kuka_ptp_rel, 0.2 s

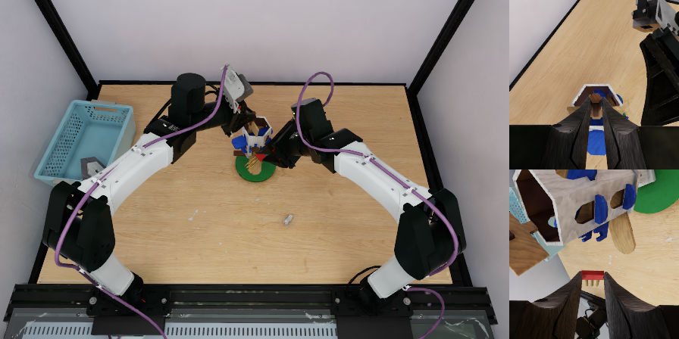R joints 30 92 71 -26 -12 71, 340 -35 193, 48 51 -71, -40 -59 -70, 23. L joints -28 94 75 2 32 15, 400 2 277, 48 -84 -26, -88 -47 -10, 11. Camera -152 0 963, 50 -1 -87, 0 -100 1

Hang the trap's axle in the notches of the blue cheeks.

R: PTP_REL {A1 -0.02, A2 0.03, A3 0.16, A4 -0.13, A5 -0.01, A6 -0.01}
R: GRIP(0.0)
L: PTP_REL {A1 -0.08, A2 0.59, A3 -0.22, A4 1.16, A5 -0.12, A6 -0.32}
L: GRIP(0.0)
